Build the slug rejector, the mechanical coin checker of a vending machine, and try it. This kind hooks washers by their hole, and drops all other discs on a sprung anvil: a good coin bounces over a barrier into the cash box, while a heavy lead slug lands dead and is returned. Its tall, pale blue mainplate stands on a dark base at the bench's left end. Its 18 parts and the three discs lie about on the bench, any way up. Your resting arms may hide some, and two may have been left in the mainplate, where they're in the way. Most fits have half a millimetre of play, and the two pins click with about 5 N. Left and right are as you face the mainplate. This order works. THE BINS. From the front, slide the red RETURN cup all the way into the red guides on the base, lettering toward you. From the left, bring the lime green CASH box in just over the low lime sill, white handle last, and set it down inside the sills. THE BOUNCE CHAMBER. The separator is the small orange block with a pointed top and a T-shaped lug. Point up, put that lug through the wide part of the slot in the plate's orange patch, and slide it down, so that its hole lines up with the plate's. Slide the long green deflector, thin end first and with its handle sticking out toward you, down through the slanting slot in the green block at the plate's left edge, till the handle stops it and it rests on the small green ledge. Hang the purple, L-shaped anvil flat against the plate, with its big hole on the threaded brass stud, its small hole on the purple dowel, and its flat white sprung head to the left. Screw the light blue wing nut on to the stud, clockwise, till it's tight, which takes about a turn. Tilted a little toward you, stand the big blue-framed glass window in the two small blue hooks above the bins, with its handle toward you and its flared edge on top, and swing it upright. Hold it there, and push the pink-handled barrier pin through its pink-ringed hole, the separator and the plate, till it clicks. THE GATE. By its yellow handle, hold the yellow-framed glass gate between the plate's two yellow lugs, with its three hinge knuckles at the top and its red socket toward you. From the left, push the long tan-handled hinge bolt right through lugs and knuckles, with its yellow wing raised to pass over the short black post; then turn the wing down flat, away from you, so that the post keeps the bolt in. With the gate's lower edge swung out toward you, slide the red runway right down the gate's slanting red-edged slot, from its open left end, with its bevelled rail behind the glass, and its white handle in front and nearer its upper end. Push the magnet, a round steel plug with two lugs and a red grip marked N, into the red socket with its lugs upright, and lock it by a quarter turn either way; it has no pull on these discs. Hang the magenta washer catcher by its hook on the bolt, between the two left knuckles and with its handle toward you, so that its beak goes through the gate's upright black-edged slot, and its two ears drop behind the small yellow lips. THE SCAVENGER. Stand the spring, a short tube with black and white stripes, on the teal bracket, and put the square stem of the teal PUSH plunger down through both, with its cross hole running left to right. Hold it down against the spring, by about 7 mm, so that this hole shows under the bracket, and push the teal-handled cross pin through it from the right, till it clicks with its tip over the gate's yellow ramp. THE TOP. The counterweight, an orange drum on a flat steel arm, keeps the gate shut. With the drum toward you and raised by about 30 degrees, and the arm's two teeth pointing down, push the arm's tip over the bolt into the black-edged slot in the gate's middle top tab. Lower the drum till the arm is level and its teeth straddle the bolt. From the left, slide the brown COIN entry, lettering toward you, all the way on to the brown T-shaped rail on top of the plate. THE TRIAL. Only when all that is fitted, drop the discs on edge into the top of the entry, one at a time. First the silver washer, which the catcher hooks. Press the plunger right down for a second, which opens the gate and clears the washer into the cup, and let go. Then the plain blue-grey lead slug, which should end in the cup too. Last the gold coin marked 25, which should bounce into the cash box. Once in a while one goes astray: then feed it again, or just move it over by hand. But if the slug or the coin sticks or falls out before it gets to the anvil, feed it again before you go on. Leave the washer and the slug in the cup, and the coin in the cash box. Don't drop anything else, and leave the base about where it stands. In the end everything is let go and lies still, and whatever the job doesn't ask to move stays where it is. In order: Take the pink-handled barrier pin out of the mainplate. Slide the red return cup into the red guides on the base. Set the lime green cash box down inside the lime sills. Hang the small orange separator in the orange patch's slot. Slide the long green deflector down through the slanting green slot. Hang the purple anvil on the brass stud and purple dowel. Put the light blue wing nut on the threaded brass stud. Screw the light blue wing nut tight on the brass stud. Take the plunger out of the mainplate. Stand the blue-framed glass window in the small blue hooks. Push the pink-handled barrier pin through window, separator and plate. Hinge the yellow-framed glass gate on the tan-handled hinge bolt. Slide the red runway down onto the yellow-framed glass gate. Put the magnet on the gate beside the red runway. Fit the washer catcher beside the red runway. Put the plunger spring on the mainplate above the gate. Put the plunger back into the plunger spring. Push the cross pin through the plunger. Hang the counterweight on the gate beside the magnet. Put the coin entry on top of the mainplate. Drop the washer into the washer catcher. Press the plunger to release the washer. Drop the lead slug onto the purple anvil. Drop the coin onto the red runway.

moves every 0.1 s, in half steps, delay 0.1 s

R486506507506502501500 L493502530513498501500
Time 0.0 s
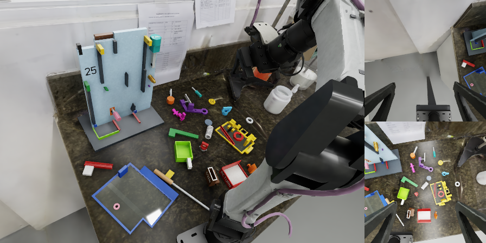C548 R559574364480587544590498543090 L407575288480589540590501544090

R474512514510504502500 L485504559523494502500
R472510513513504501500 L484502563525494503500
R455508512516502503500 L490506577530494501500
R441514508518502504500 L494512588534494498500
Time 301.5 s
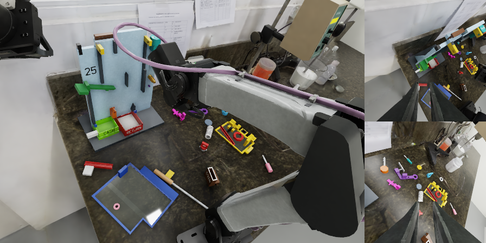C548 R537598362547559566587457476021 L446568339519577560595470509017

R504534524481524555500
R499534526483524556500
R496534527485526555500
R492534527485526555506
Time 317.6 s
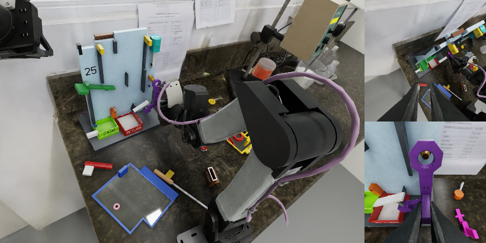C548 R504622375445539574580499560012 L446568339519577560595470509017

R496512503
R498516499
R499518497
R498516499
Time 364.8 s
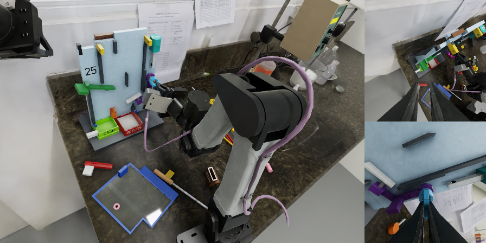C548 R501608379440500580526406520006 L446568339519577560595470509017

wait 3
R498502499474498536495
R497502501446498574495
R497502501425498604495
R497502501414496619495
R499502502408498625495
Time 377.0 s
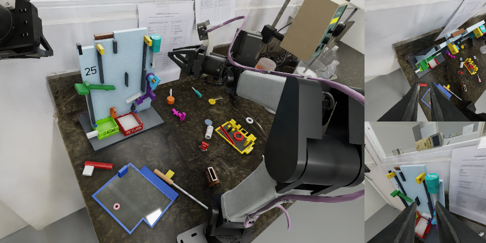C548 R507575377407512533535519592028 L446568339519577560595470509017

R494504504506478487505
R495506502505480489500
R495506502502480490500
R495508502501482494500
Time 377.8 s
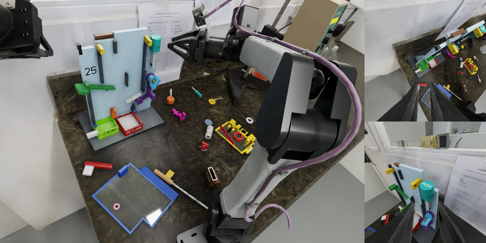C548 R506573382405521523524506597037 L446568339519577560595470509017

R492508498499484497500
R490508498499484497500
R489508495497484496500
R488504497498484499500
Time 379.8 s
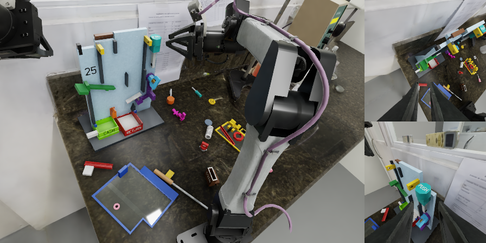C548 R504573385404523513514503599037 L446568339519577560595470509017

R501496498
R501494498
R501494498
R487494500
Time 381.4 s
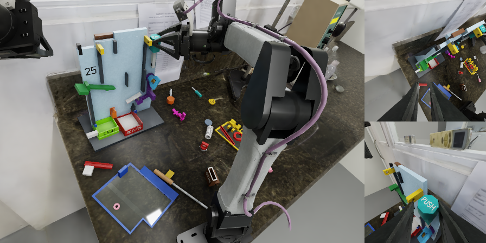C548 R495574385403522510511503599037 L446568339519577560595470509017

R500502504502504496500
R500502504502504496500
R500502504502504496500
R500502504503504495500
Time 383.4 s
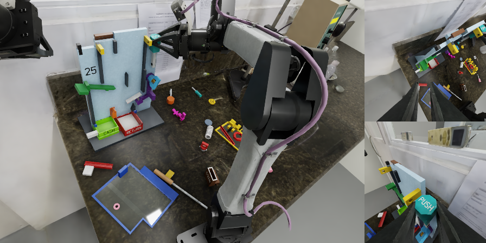C548 R495574385404525513514502599030 L446568339519577560595470509017

R496520509
R497514507
R497508507500502500500
R497506507
R497500507
R497496505
R497490505499500502500
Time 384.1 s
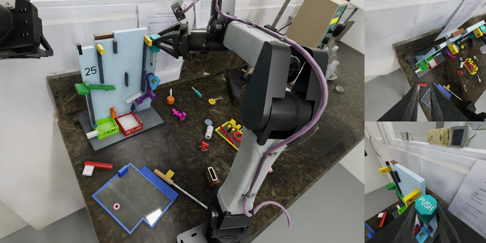C548 R495574385404525513514502599030 L446568339519577560595470509017

R497486505
R497486505
R497490505
R497490505
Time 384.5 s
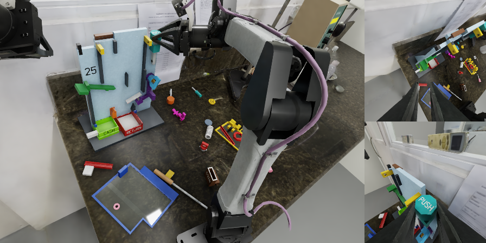C548 R494571385404525513513502599030 L446568339519577560595470509017

R497490505
R500490504
R500490504499500502500
R500490504
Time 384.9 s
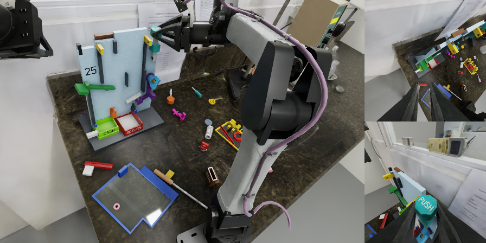C548 R495568385404525513513501599030 L446568339519577560595470509017

R497494505
R500492504
R500492504
R500490504
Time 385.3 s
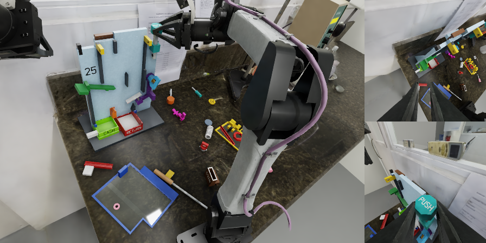C548 R495566385404524513513501599030 L446568339519577560595470509017

R500494504
R500496504
R500496504
R500492504
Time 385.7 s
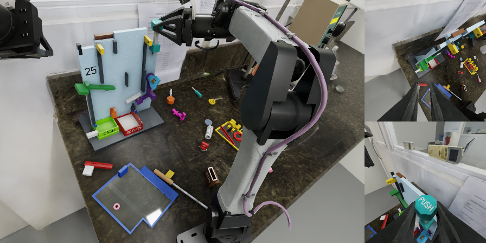C548 R495563385404524513513500599030 L446568339519577560595470509017

R500494504
R500494504496500503500
R500494504
R498488504
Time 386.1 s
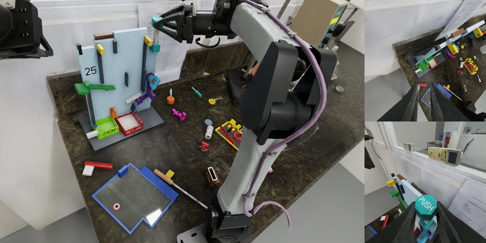C548 R495562385404524513514500599030 L446568339519577560595470509017

R498488504
R498488504
R500490504496498505500
R500490504494498504500
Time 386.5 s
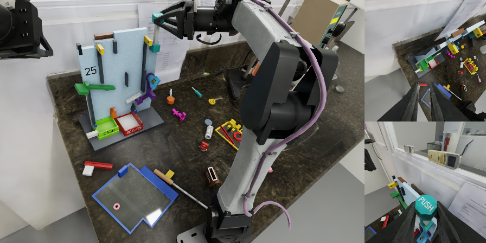C548 R495558385404524513513499599030 L446568339519577560595470509017

R500498504494498504500
R497500505492498503500
R499502506490498502500
R499496506490498502500
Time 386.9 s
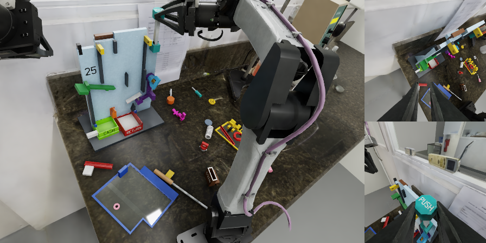C548 R495556385404523513513499599030 L446568339519577560595470509017

R499494506493500501500
R498498504493500501500
R500502509493500501500
R500500513
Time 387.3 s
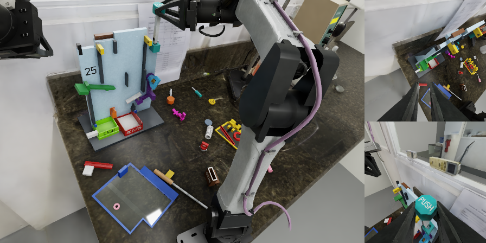C548 R495553384403523512512501599030 L446568339519577560595470509017

R499500515
R499502515
R499504515
R499506515
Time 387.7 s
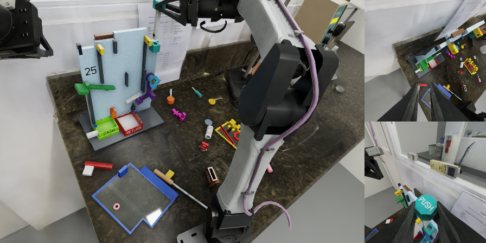C548 R495550383403522511512501599030 L446568339519577560595470509017

R499512515
R499518517
R499520517
R500518520
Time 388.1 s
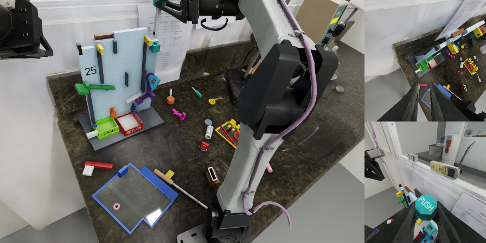C548 R495549383403522511512502599030 L446568339519577560595470509017

R500518518
R499516517
R499508511
R501502507
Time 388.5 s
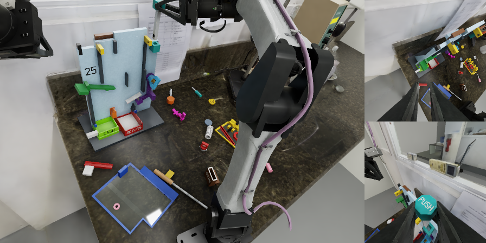C548 R494551385403523511512504599030 L446568339519577560595470509017

R500502504
hold
hold
R502504501
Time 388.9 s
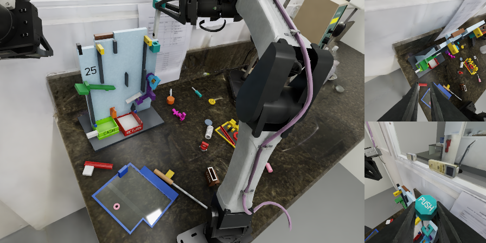C548 R494551385403522511512503599030 L446568339519577560595470509017

R502504501
R500504500
R502504501
R502504501
R502504501
R502504501
R500504500
R500504500
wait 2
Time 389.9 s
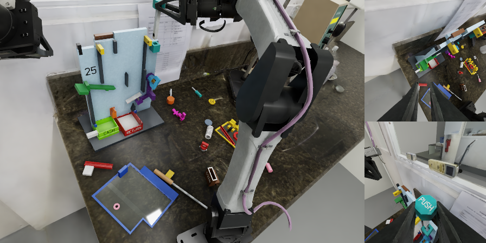C548 R494551385403523511512503599030 L446568339519577560595470509017

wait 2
R516500479500498500490
R531500457499496502490
R544502443
R546488431505494503490
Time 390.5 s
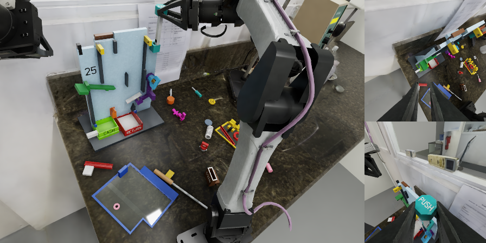C548 R499555383403524511513506599030 L446568339519577560595470509017

R536504433508492493490
R523518438513488486490
R514540438515484478490
R512556442519482469490
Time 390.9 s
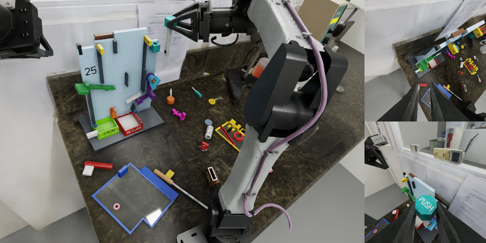C548 R503559377405529509510503599030 L446568339519577560595470509017

R510548454516486475490
R512558455514486471490
R511564457515484467490
R511558457517484468490
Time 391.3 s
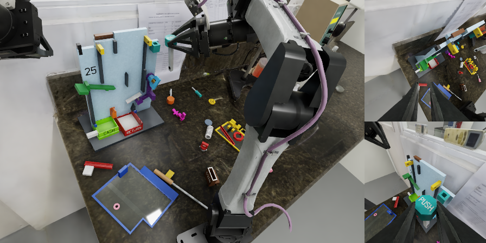C548 R506571372410543505504497600029 L446568339519577560595470509017

R512558455518484466490
R509558451519482465490
R507546457517484468490
R506550463520484467490
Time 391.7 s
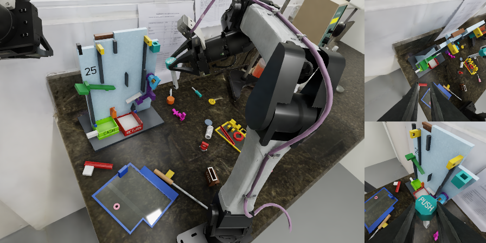C548 R508584366419559500495493600029 L446568339519577560595470509017

R509558467521484464490
R506548472519486469490
R509550476520484467490
R512556479521484464490
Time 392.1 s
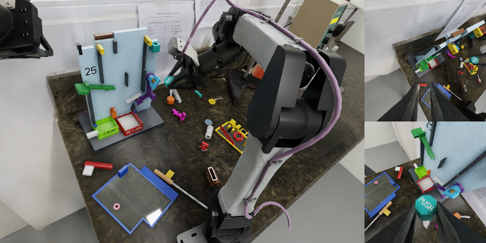C548 R509594363429570498488490599030 L446568339519577560595470509017

R509542480516486470490
R508546482518484466490
R511550485520482463490
R514566480520480457490
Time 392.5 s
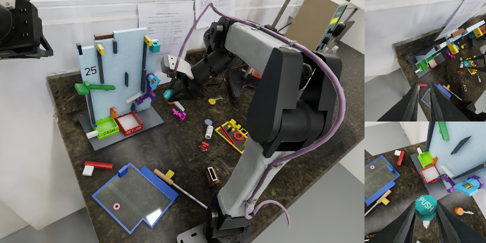C548 R511605359442581497479489597030 L446568339519577560595470509017

R515568483522480453490
R518566491523480451490
R519562498525480452490
R518558504525480452490
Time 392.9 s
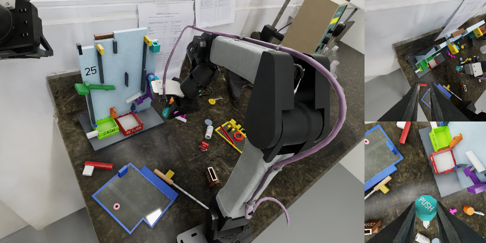C548 R512618355463593496466490593030 L446568339519577560595470509017

R520560505523480451490
R517558510520480452490
R519562511518480451490
R518562513515482454490
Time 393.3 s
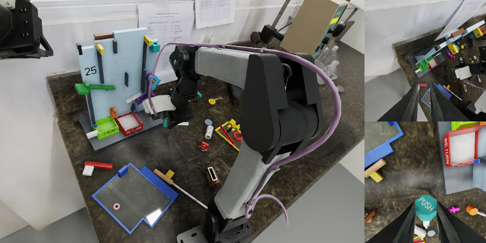C548 R514628355486599502454492588030 L446568339519577560595470509017

R515556509514482456490
R510548511512484464490
R507542510511486472490
R507528508507490481490
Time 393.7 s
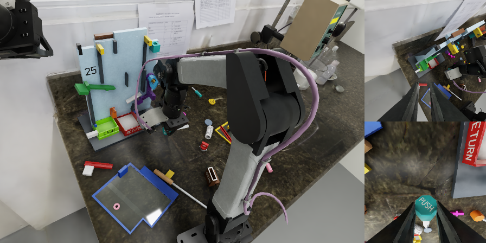C548 R515637355503600506446497584030 L446568339519577560595470509017

R504524506506494487490
R500520504504494491490
R498522499501494494490
R498520495498494495490
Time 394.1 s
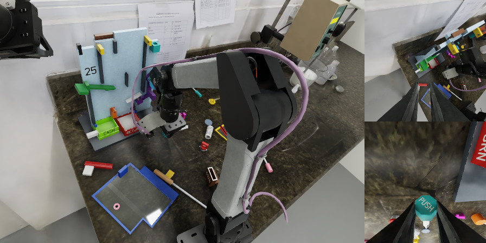C548 R515641356507599508445497583030 L446568339519577560595470509017

R500518491498496495490
R501518489498496495490
R501518487498496495490
R503518488495496496490
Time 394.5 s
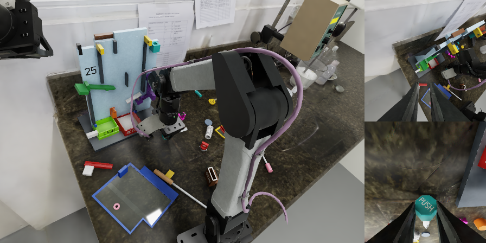C548 R515644356507599507445498583030 L446568339519577560595470509017

R502512492497496496490
R501506494
R501502494
R501502494
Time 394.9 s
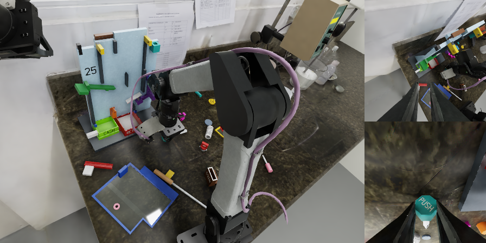C548 R515645356507599507445498583029 L446568339519577560595470509017

R502502492497496496490
R502502492497496496490
R502502492
R502502492
R502502492
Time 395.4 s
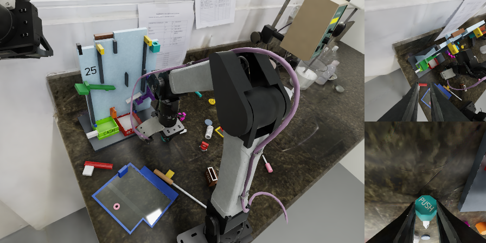C548 R515645356508599507443498582029 L446568339519577560595470509017

R503500493
R504500495
hold
hold
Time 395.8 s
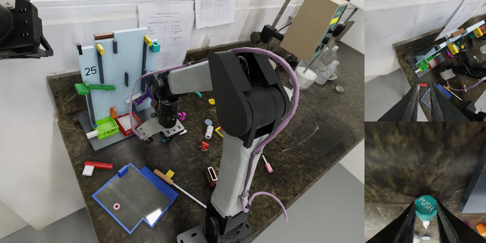C548 R515645355509599506443500582029 L446568339519577560595470509017

R502504501
R501506503
R503510504
R502510505
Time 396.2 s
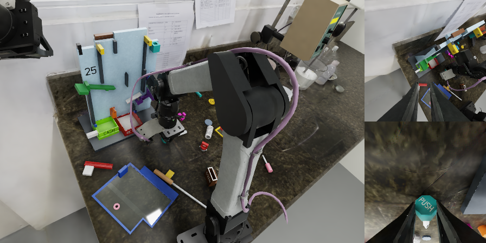C548 R515646354509599505443501582029 L446568339519577560595470509017

R503510508
R501510512
R500512513
R501514512
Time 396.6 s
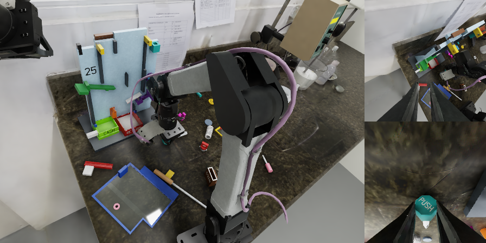C548 R516647354511599506442502582029 L446568339519577560595470509017

R500500500500500500490
R500500500
hold
hold
R502500501500502500520
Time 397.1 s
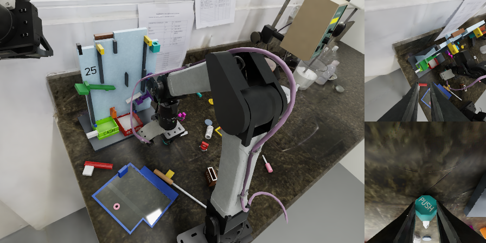C548 R516647354511599506442502582032 L446568339519577560595470509017

R502500501500502500520
R502500501500502500514
hold
hold
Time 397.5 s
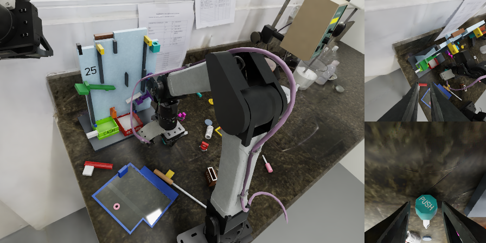C548 R516647354511599506442502582048 L446568339519577560595470509017

hold
R501486494498500499500
R501470487495502497500
R501454487
R496442494500506500500
R494434495504512502500
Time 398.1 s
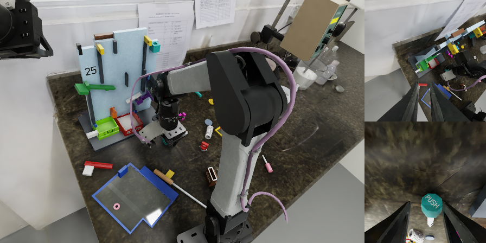C548 R518644352514599501444507582048 L446568339519577560595470509017

R491428491505518503500
R490434484505528503500
R491440476504538500500
R493450468503546499500
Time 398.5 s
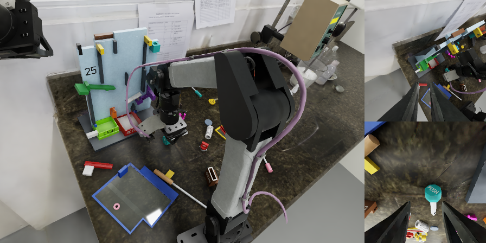C548 R517637349515599500455507589048 L446568339519577560595470509017

R492454465503554499500
R489456466503556499500
R486458469503558499500
R482462472504558502500
